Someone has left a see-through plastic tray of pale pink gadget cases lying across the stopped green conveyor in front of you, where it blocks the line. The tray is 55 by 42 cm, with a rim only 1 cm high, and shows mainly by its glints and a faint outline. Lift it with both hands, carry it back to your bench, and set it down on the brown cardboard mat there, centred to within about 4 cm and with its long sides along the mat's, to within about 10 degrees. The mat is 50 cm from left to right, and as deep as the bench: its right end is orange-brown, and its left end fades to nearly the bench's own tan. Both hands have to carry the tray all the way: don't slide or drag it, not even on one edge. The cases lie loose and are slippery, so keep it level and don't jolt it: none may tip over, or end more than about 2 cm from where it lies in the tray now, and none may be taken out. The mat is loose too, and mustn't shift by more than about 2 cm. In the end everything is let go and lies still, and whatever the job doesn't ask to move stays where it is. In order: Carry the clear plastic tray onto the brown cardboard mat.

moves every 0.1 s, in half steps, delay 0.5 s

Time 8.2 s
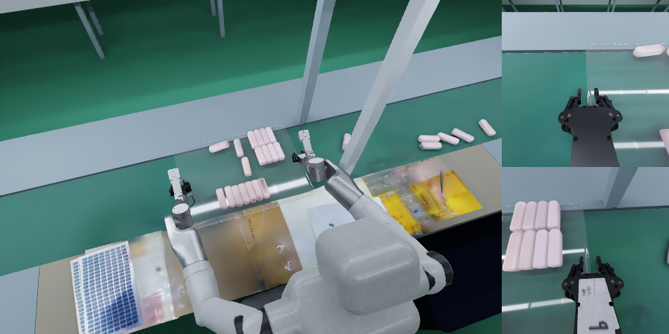C557 R559786452487564576597494522030e620744342 L425785412475550583596500529030e470750283

R496510499 L504512499
R495510497 L504512499
R495510497 L502508502
R495512497 L504510499
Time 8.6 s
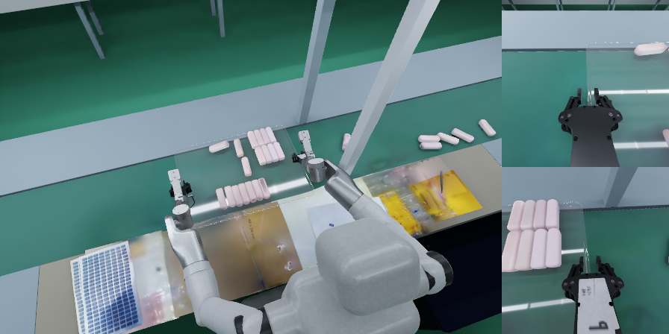C557 R559787453487564576597494522030e620744342 L425786412475550583596500529030e470750284

R497516494 L504512499
R500500500500500500500 L500500500
L500500500500500500500
hold
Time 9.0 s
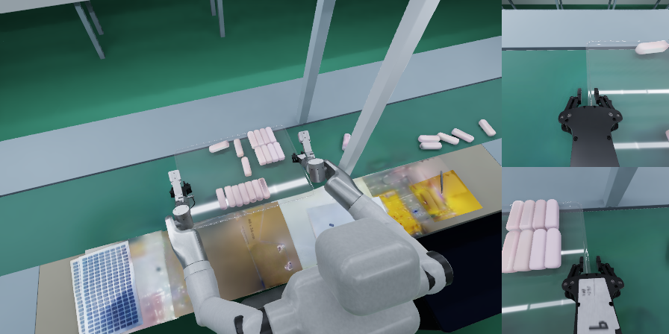C557 R559787453487563576597494522030e619744342 L425788412475550583596500529030e470750284

hold
R500504500500500500470 L502506498500500500470
R500504500500500500470 L502506500500500500470
R500504500500500500481 L500504500500500500482
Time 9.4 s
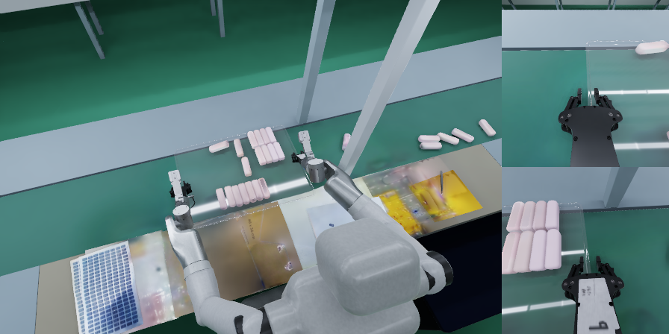C557 R559787453487563577597494522030e619744343 L425788413475549583596500529029e470750284

R504502501500502500493 L496502499500498500493
R504500501500502500493 L496502499500500500493
R504500501500502500493 L495502497498500500493
R504502501 L495502497
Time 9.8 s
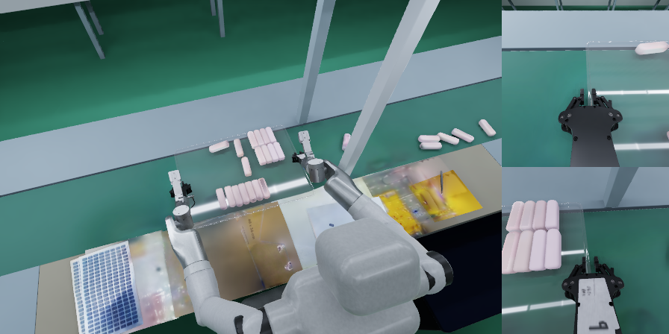C557 R559788453486563577597494522013e619744343 L425788413475549584596500529012e470750284

R504500501 L495502497
R504500501 L496502499
R504500501 L496502499
R504500501 L497502496
L497502496
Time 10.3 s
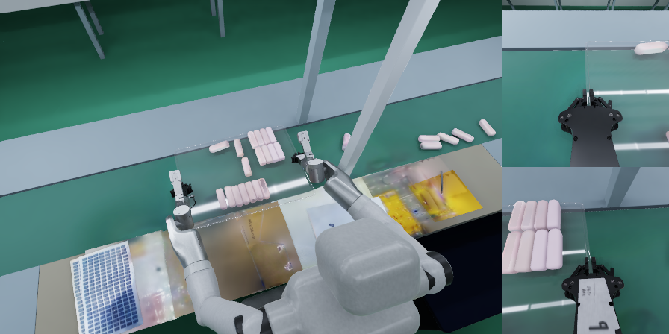C557 R558788453486563577597495522008e619744342 L426788413476549584596499528007e471750284

L497502496
R502488502 L497490496
R502474502 L497476496
R502466500 L495468497
R500460500 L493462497
R500462488 L493462485
R498464476 L492464473
R498470478 L492470473
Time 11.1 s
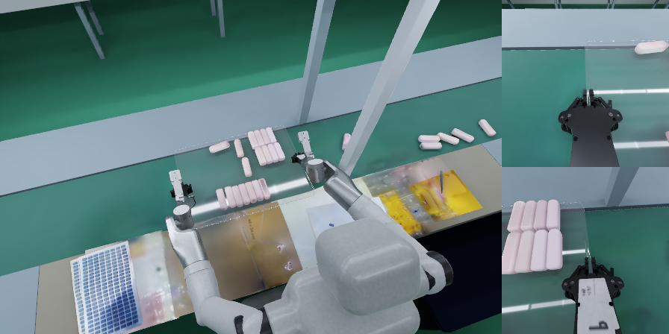C557 R558788453487564576597495522008e619744342 L426788412476550583596500528007e470750284

R497474484 L492474479
R501480496 L494480491
R503484504 L496484499
R503484506 L496486503
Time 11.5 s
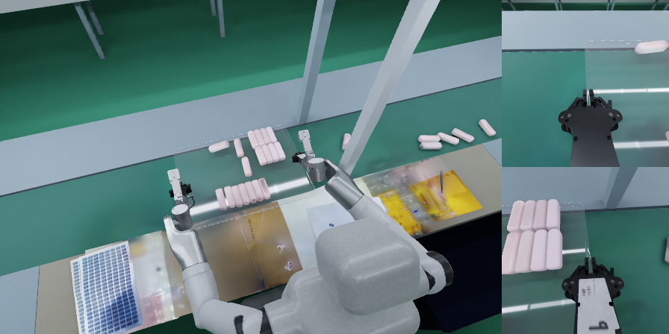C557 R558783450487564576597494522008e620744341 L426784410476551583596500528007e470750281

R503484506 L496488503
R503486508 L496488503
R503490506 L496488503
R501492506 L496490503
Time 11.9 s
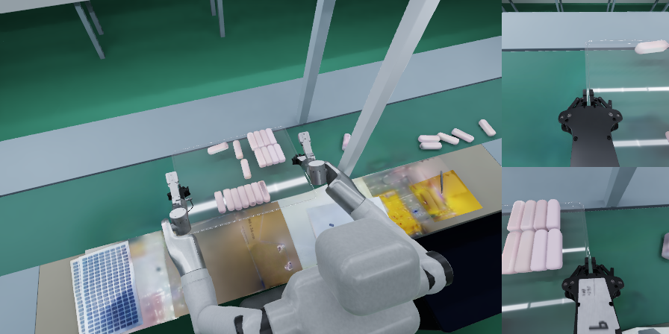C557 R558781446487564576597495522008e621746339 L425781406476551583596500528007e469751277

R501492506 L496490503
R501492506 L496490503
R501492494 L494490491
R499492482 L494490479
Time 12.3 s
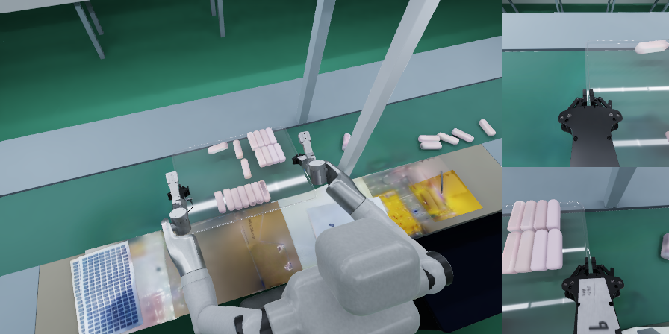C557 R558780446486564576597495522008e622746339 L425781406476551583596500528007e469751277

R498496474 L493494471
R500496474 L493496471
R500496474 L495494470
R500496474 L495492470
R500496474 L495494470
R501496484 L497494480
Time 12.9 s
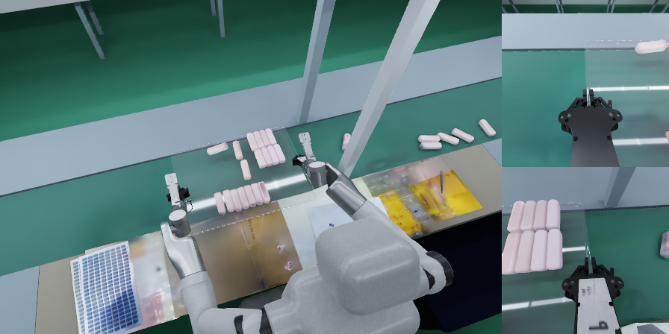C557 R557780444486563576597495522008e622747338 L425780403476550583596500528007e469752274

R501496484502498500493 L497494480502498500493
R501494480 L496494476
R500496474 L493496471
R497498472 L493494469
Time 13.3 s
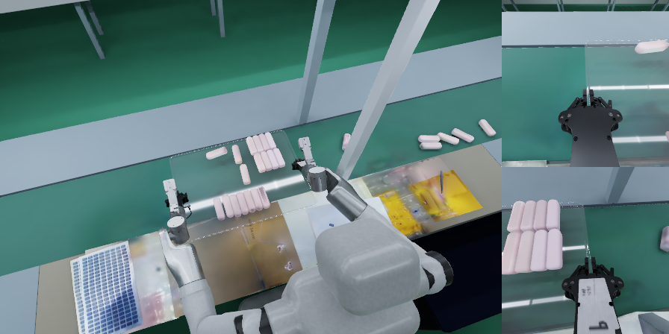C557 R557780438486563576597495522008e623749335 L424780397476550583596500528007e469753269

R497498472 L493494471
R498498474 L493494471
R498498474 L493494471
R499498482 L495492481
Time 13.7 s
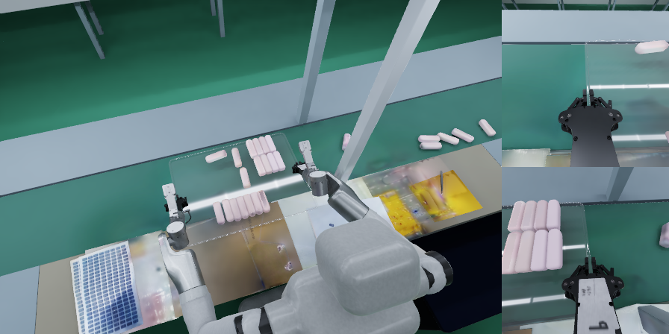C557 R556780434486563576597495523008e625750332 L424781393475550583596499529007e469753264

R499498482 L493492481
R498496476 L494492475
R497498472 L493494471
R497498472 L493494471
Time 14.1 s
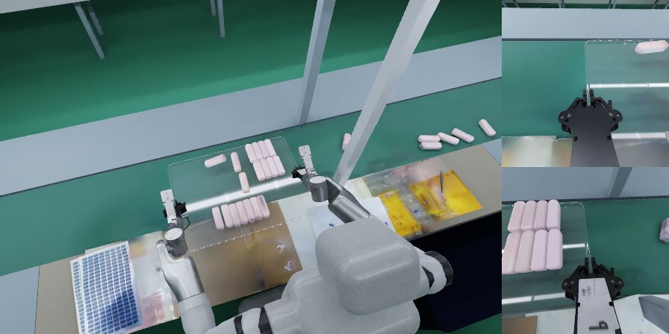C557 R556780428486563576597495523008e626752329 L424781387475550583596499529007e470753259

R497498472 L491494471
R495498472 L491492469
R495498472 L491492469
R497496482 L493492481
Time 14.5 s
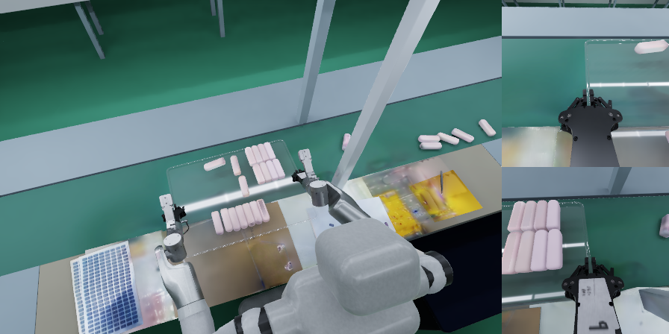C557 R556780424486563576597495523008e627753326 L423781382475550583596499529007e470753254

R499496482 L495494481
R498496478 L494492477502498502493
R497498472 L491494471
R495498472e493512471 L491494471
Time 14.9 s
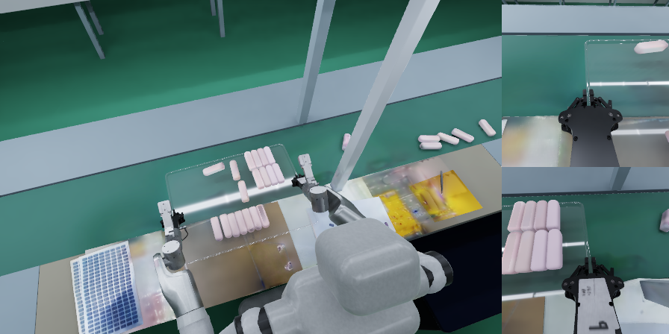C557 R555780418485563576597495523008e627755323 L423781376475550583596499529007e471752249

R495498472e491514467 L491494469
R497498472 L493492469
R497496472500500500493 L493492471
R499496482 L495494481
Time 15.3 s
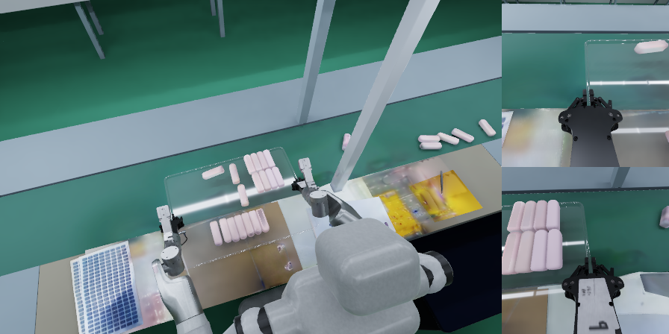C557 R555780413486563576597495523008e628756320 L423781371475550583596499529007e472752244

R497496482 L493494481
R498496476e491510469 L492492477
R495498472e490512461 L491494471
R497500472 L493494469
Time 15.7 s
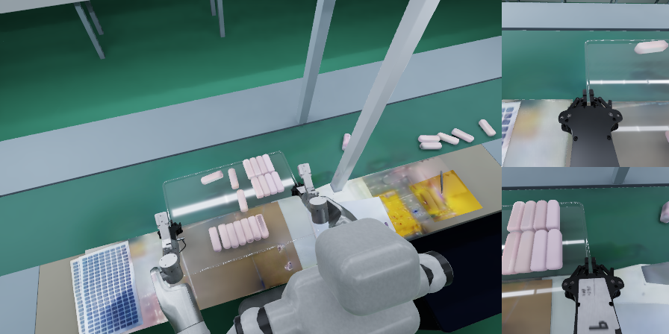C557 R554781408486563576597495523008e627758315 L422781365475550583596499530007e473751239

R497498472 L493494471
R497496472 L493494471
R495496472 L493496471502498502493
R497496482e489508467 L495496481
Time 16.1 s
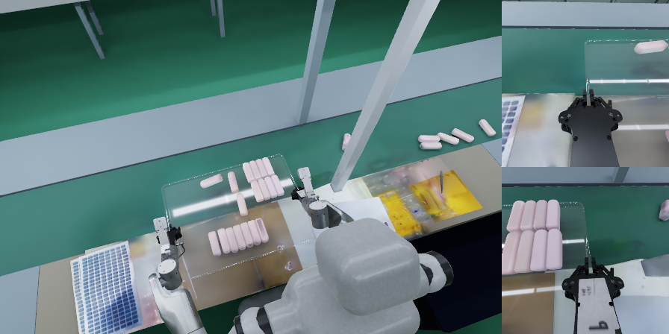C557 R553781403486563576597494523008e627759311 L422782360475550583596499530007e474749235

R499496482502498500493e488508463 L494496479
R498498476 L494494475
R497498472 L493496471
R497496472 L493496471
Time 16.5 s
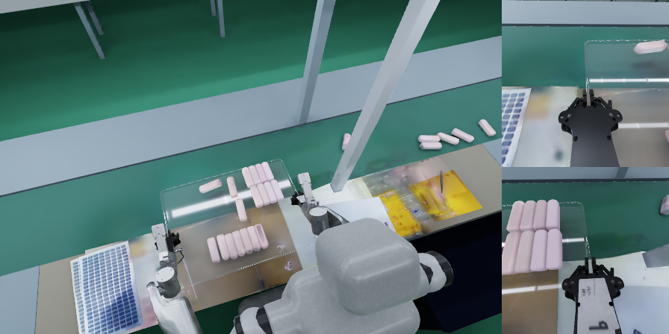C557 R553781398486563576597494523008e626760306 L421782354475550583596499530007e475748230

R497496472 L493496469
R495498472e490504463 L493496469
R495498472e487504460 L493496469
R499498480 L494496479
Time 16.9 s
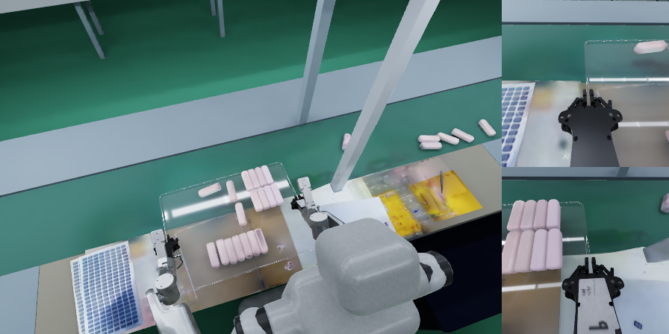C557 R552781393485563576597494524008e625761300 L421782350475550583595499530007e477746226

R499496480 L495496481500496500493
R496494476 L494494477
R495496472 L493496469
R495498472 L493498469
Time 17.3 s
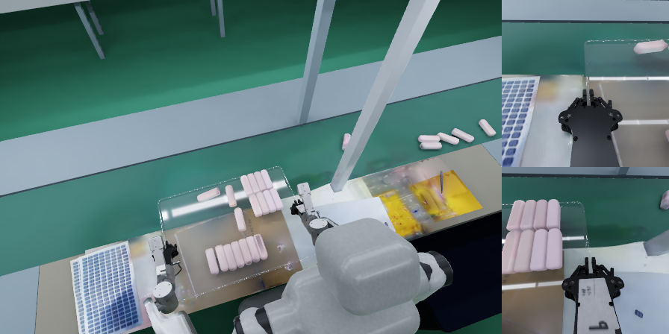C557 R552782388485563576597493525008e625761296 L420782344474550583595499530007e479744222

R497498470e494498462 L493498469
R497496470e494498461 L493498469
R495498470 L493498469
R497496482 L494496479
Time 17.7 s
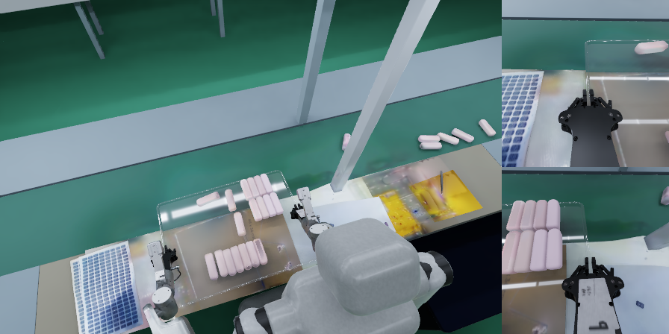C557 R551782383485563576597494524008e625761291 L420782339474550582595499531007e481743219

R497496482 L495496481
R496496478 L494496477
R496498476500498502493e499494470 L494498475
R498498478e497494468 L494498477
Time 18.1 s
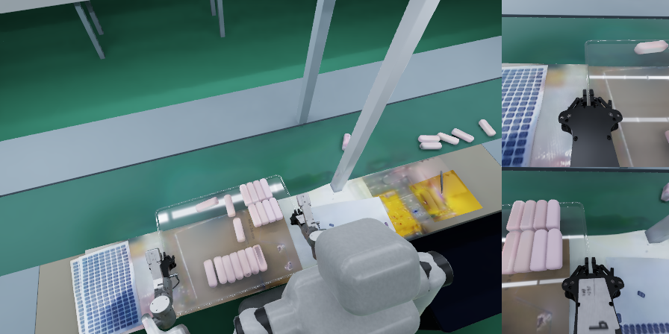C557 R551783377485563576597493524008e625761286 L419783333474550582595499531007e484741215

R499498480 L496498478
R498496488e502500498 L496498487e511496492
R497494496e507502515 L495496495e506500497
R497492496 L495496493
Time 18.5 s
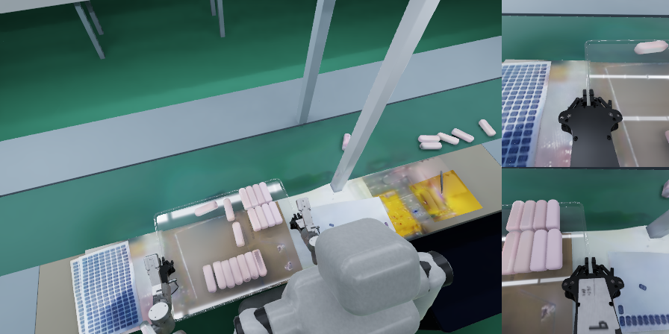C557 R550783373485563576597494525008e625760283 L419783329473550582595499531007e485739213

R497492496e505500507 L495496493e508498497
R500494498e506500513 L497496494e506498497
R499494494 L497498492
R497492496 L495496493
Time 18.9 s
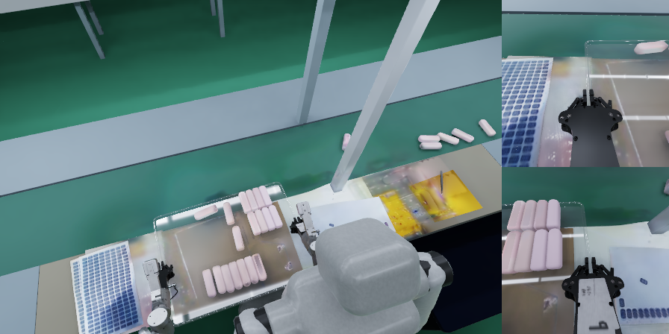C557 R550784370484564576597494525008e626759279 L419784326473550582595499531007e487738211

R498494498e500500502 L495496495e506498497
R498494500e504502513 L495496497e504500497
R499496496 L497498492
R500496498e509500515 L497498494e506498497
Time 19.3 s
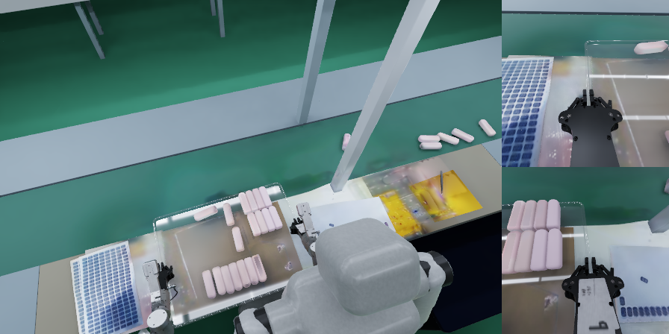C557 R550784369484564576597494525008e628759281 L419784325474550582595499531007e487737211

R499498494 L497502492
R498496498e506500513 L495500495e506498497
R497498494 L496500490
R497496496e507500515 L497498492e506498497
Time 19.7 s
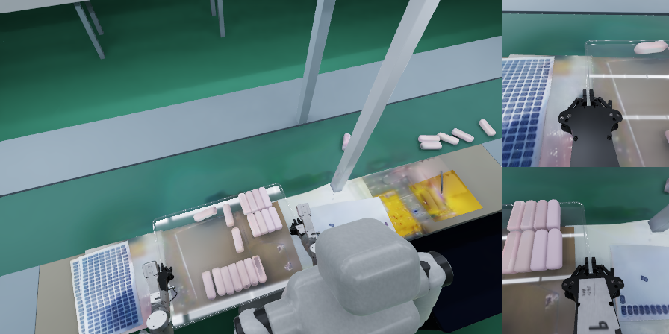C557 R550784368484563576597495525008e629759283 L418783324473550582595499531007e488737210

R499498494 L497500492
R500496498 L497498494
R500500498 L497502494
Re504500510 L495500497e504500499
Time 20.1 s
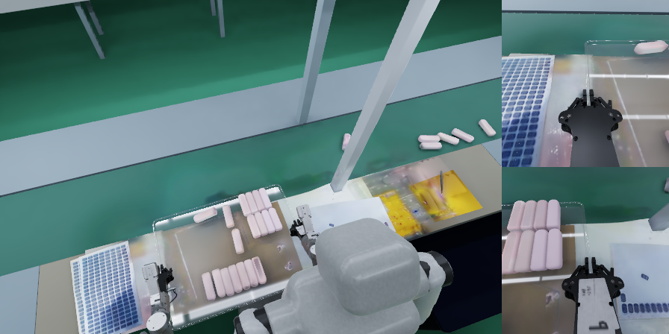C557 R550784367484563576597495525008e630759285 L418784323473550582595499531007e488737210

R500502498 L495504497
R500502498 L497504496
R500504498 L497506496
Re504500512 L498502498e504500499
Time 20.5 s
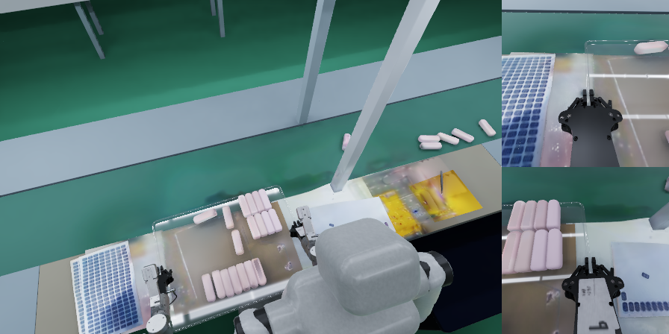C557 R550784366484563576597495525008e632759286 L418784322473550582595499531007e489736210

L498502498
R500500502 L498504498
R500504502 L498506498
R500506502 L498506498
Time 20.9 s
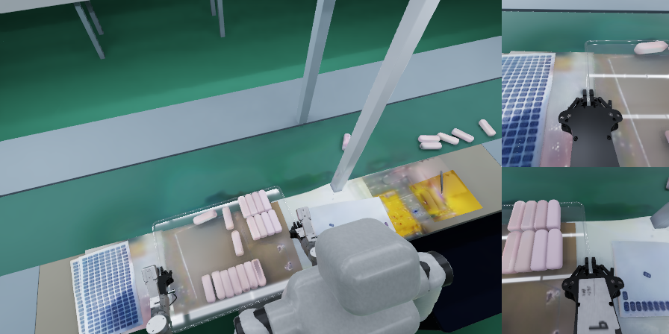C557 R549786366484563576597495525008e632759287 L418785321473550582595499531007e489736209

R500504502 L496506501
R500504502 L496508501
R500506502 L498508498
R500506500e496500490 L498504498
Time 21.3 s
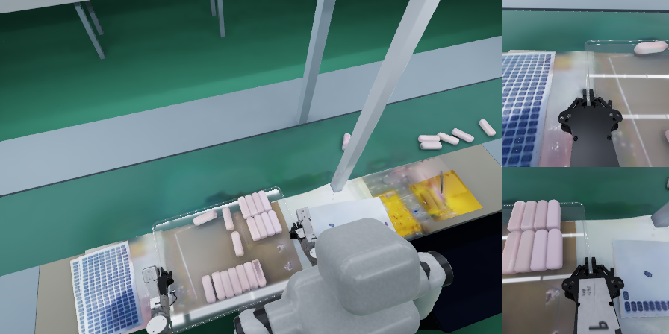C557 R549787365484563576597495525008e633759288 L418786321473550582595499531007e489736210

R502504500e496500490
R502504498
R502504498
R502504498
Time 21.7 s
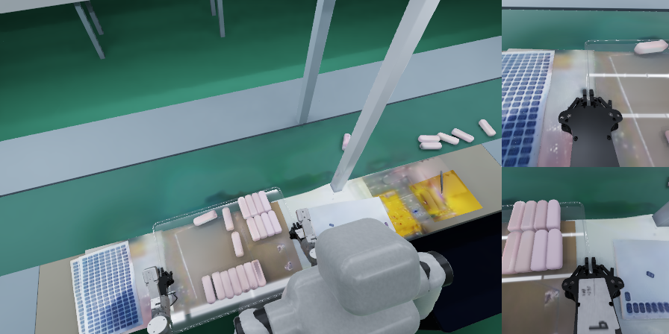C557 R549787366484563576597495525008e633759288 L418788321473550583595499531007e489737210

R502504498
R502504498
R502504498
R502504498
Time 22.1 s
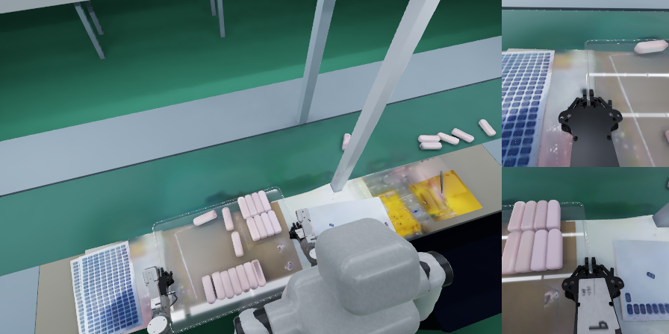C557 R549787366483562576597495525008e633759288 L418788321473550583595499531007e489737210

R502504498498500498525 L498502498500498500525
R502504498498500498525 L498502498500498500525
R500504498500500500520 L500502498502498500520
R490506491498498500506 L506504501502500500505
R492506491 L506504501
R494506491 L504504501
R495506493 L504504499
R495492493 L504488499502500500500
R493478495 L502474500504500501500
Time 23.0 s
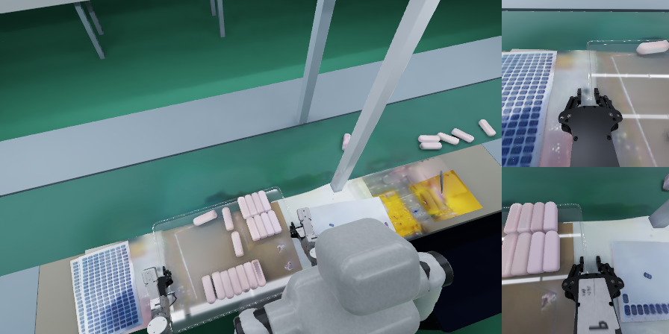C557 R550787367485562577597494524030e633759288 L417788321472549582595500532030e489737210

R505452505503498504525 L489448492513500504525
R519430519507500505525 L477428485521500507525
R539424530509500505531e508494476 L459424474522500509530
R546424533509500505518e511492468 L450424468519500507517
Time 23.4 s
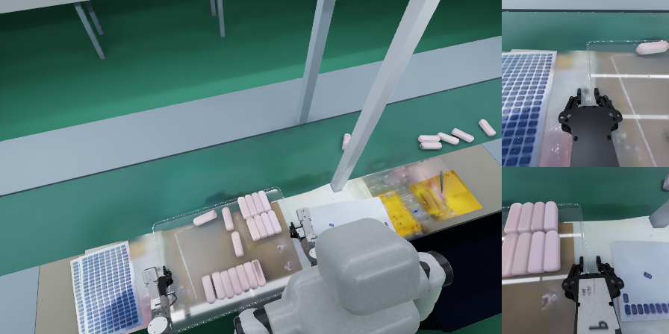C557 R550787367485562577597493524031e633759287 L417788321472549583595500532031e490737210

R533456517505502503510 L462454476509498507510
R511480506 L482482491
R500496500 L496494501
R498494500 L496492501
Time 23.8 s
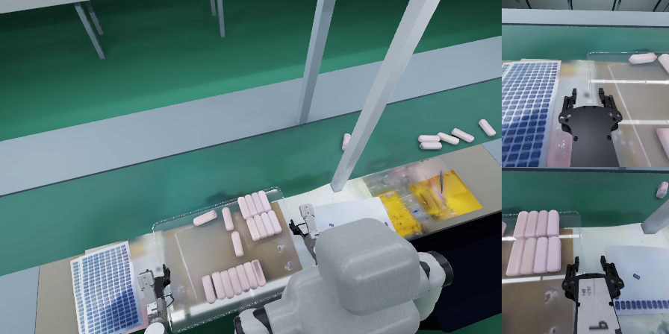C557 R553778368484561578597494525055e634758287 L416778319472540587595498531056e492736209

R498496500 L498492500
R498496500 L498494500
R498496500 L496494501
L498496500
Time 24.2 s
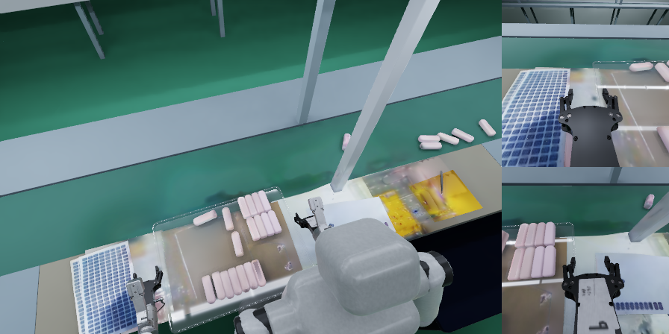C557 R558771371483558579597494525069e635757284 L410771315471534589595499532069e492735208

hold
hold
hold
hold
hold
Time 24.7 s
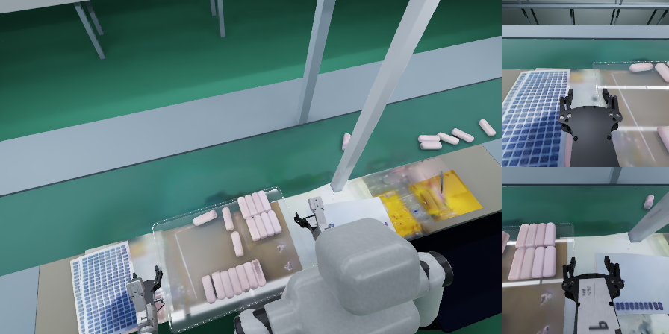C557 R558771371483558580597494525069e635757284 L410771315470534589595500532069e492735208

hold
hold
hold
hold
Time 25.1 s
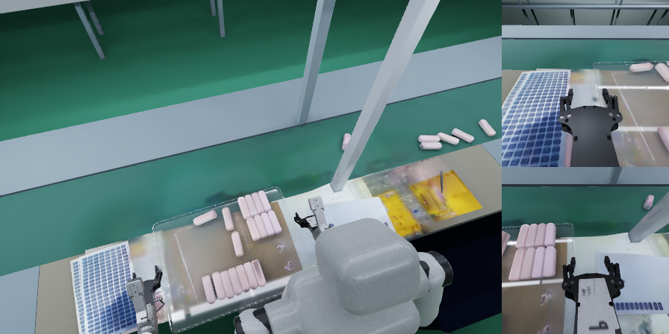C557 R558771371483558580597494525069e635757284 L410770316470533589595500532069e492735208

hold
hold
hold
hold
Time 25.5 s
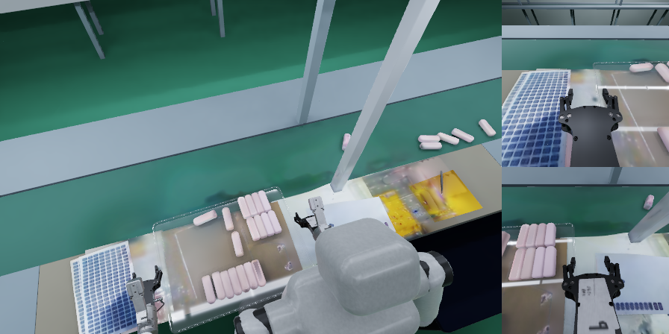C557 R558771371483558580597494525069e635757284 L410770316470533589595500532069e492735208

hold
hold
hold
hold
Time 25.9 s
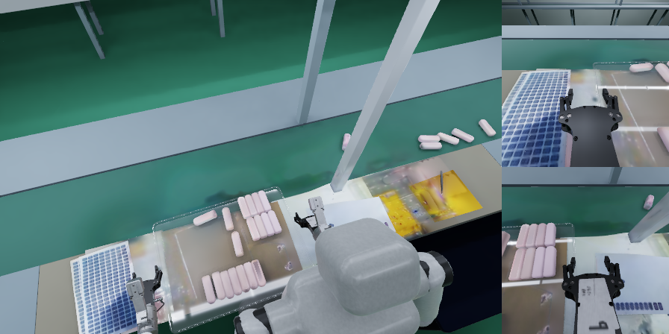C557 R558771371483558580597494525069e635757284 L410770316470533589595500532069e492735208

done
